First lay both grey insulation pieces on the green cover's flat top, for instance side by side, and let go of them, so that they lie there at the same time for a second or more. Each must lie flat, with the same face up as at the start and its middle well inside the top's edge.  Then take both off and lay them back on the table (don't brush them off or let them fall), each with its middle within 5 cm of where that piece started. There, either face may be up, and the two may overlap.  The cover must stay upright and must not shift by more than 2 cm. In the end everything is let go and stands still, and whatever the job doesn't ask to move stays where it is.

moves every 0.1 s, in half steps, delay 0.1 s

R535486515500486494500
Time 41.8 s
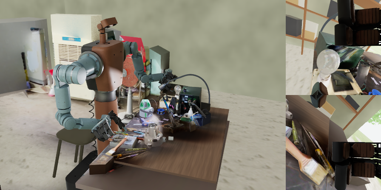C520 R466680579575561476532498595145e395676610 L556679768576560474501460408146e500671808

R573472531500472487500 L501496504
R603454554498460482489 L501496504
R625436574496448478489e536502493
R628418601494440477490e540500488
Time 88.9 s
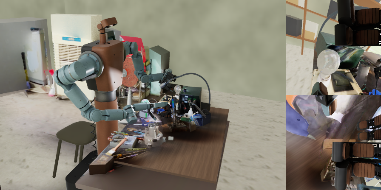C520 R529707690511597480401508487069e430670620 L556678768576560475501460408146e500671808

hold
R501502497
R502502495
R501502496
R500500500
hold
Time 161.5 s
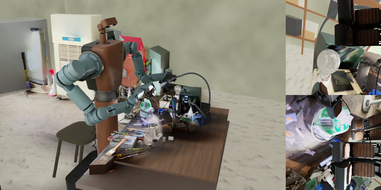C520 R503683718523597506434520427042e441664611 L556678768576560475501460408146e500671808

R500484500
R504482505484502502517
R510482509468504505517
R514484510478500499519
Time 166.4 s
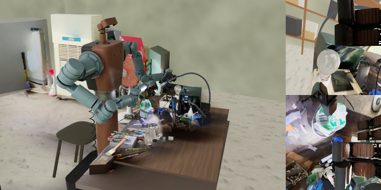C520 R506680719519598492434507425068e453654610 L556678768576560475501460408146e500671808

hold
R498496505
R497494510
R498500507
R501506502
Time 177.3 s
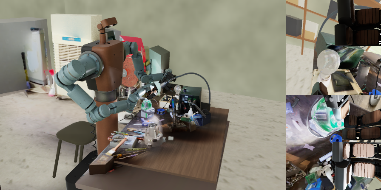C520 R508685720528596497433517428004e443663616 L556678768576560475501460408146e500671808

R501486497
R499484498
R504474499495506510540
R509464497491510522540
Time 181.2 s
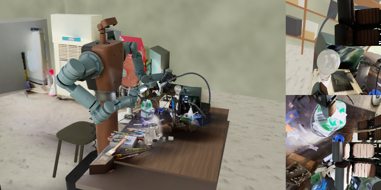C520 R509682719518598492428507431068e450657612 L556678768576560475501460408146e500671808

R498502494505498496500
R496502495506498498493
R496502495507498495494
R494502496508496497492
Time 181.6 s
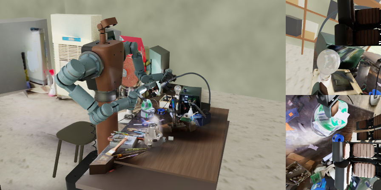C520 R508682718522598495429512430060e446661612 L556678768576560475501460408146e500671808

R496504495508496497495
R498504494505498496493
R497504497504498499495
R497504497504498499492
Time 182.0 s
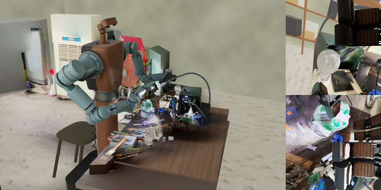C520 R507683717525597501432518429049e442664613 L556678768576560475501460408146e500671808

R497504497502498499494
hold
hold
hold
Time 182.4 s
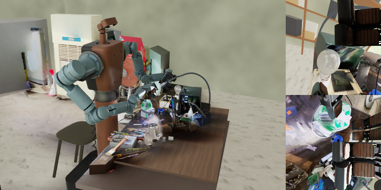C520 R507683717525597502433519429041e441664613 L556678768576560475501460408146e500671808

hold
R500492500
R500484500
R506482506489502506518
R511482513478504514517
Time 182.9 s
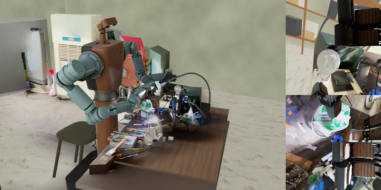C520 R507682717523597500432516429047e443663612 L556678768576560475501460408146e500671808

R514484514485502505519
R516488514494500496513
R505500509500500500506
R501506502
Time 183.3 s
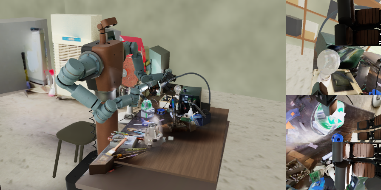C520 R510680719519598491430507429068e453654611 L556678768576560475501460408146e500671808

R498504501
hold
hold
hold
R497502503504496494484
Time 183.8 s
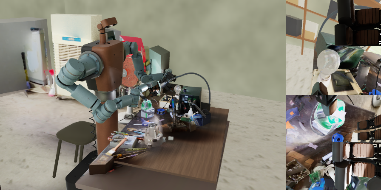C520 R510681719518598491430507429069e452655612 L556678768576560475501460408146e500671808

R495504504509492488484
R495508504506496498500
R499510504
R503508503
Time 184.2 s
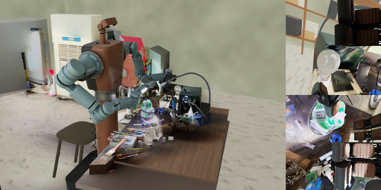C520 R509682720523597495433512427053e448659614 L556678768576560475501460408146e500671808

R501510502
R499508498
R499504496
R497500497
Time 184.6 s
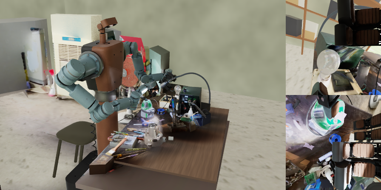C520 R509682721523597496433513427051e448659615 L556678768576560475501460408146e500671808

R496500495
R497502492
R497500492
R499496496
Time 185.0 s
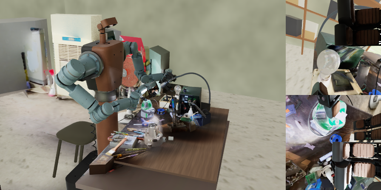C520 R508682720523597496433513427051e447660614 L556678768576560475501460408146e500671808

R500492500
R501490502
R500488500
R500488500495502504509
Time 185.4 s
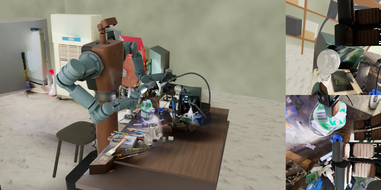C520 R508681719522597496433512427053e449658613 L556678768576560475501460408146e500671808

R503488501490506508509
R504490501495504504513
R504494499499500498510
R500504500500500500505
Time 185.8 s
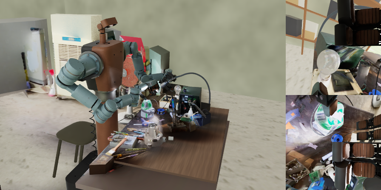C520 R509679719519598491431507428067e453654611 L556678768576560475501460408146e500671808

R500508500
R500504500
hold
hold
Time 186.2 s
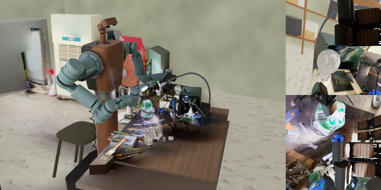C520 R509680719519598491430507428069e452655611 L556678768576560475501460408146e500671808

hold
R499502503
R499502504
hold
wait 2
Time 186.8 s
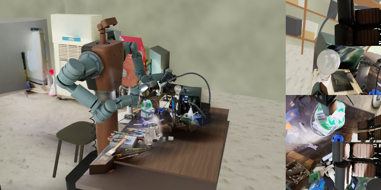C520 R509681719518598491430507429069e452655612 L556678768576560475501460408146e500671808

hold
R500504500
R498506501
R498510501
R500512500
R501510497
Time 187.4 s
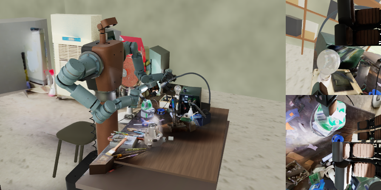C520 R509682720518598492431507428068e451656612 L556678768576560475501460408146e500671808

R501506496
R498504494501500497496
R496504495505498496500
R494504496508498497493
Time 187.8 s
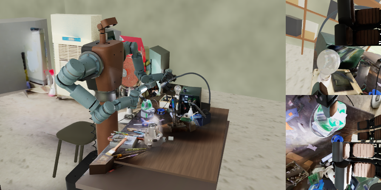C520 R508682719520598494432509428065e449658613 L556678768576560475501460408146e500671808

R496504495506498498494
R496502495506498498493
R496502495508498497495
R496504495506496498492
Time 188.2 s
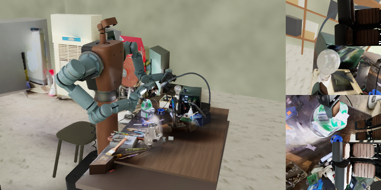C520 R508682718523597499433515427054e445661613 L556678768576560475501460408146e500671808

R497504497504498499494
R497504497503498497493
R497504497504496499495
hold
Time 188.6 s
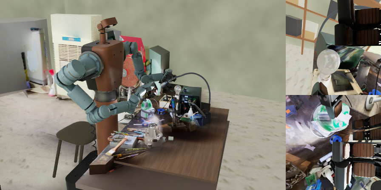C520 R507683718525597503435519426042e443663613 L556678768576560475501460408146e500671808

hold
hold
hold
R500502500498498501495
R500504500496498501495
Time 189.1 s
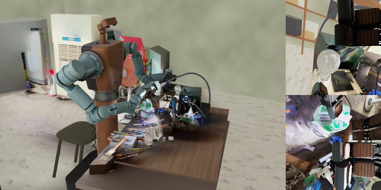C520 R507683718525597503436519426039e443663613 L556678768576560475501460408146e500671808

R499506498497496499492
R497506497499492498493
R501502502503492497489
R505500507505492496491
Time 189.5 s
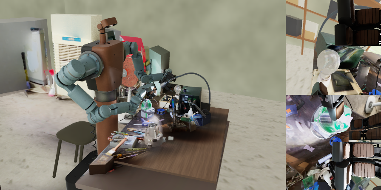C520 R506684718526597504439519423028e444662613 L556678768576560475501460408146e500671808

R506500511502496499488
R510500511500500500490
R509498514500500500487
R508498516501500502489
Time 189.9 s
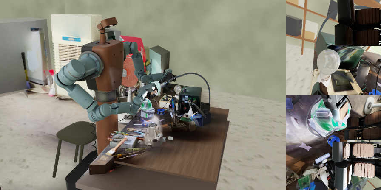C520 R508685719527596506441521422005e445662616 L556678768576560475501460408146e500671808

R505492509
R501486502
R500486500
R500486500
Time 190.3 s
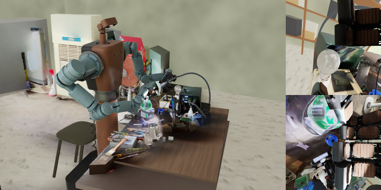C520 R509683721526596506441521422000e446660618 L556678768576560475501460408146e500671808

R500492500
hold
hold
hold
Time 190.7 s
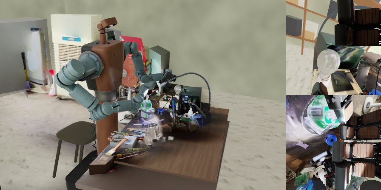C520 R509681721526596506441521422000e446660616 L556678768576560475501460408146e500671808

R489490470497502499500
R478478440496504499500
R492482424487522498500
R507490419477538496500
R516514422481536494500
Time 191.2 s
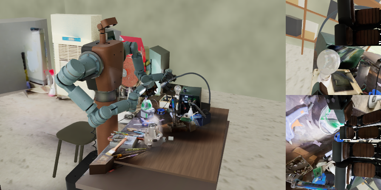C520 R507678708526597495431515429000e445661603 L556678768576560475501460408146e500671808

R528538424487536494500
R535570445501528497500
R540596462511516500500
R549608478508516516500
